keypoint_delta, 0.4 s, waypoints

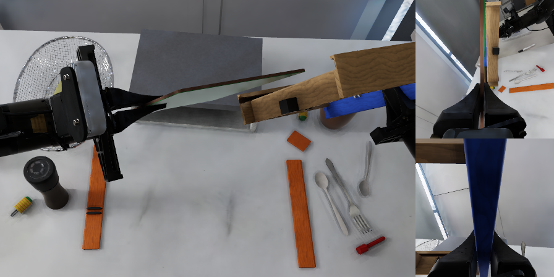R 302 536 394, -36 -9 93, 90 23 37, 12. L -58 467 308, 88 26 39, 22 50 -84, 4. Camera 861, 2 87 48, 100 -3 0

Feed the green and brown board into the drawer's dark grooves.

R500500499511503505489498496 L512500499503493496506497489
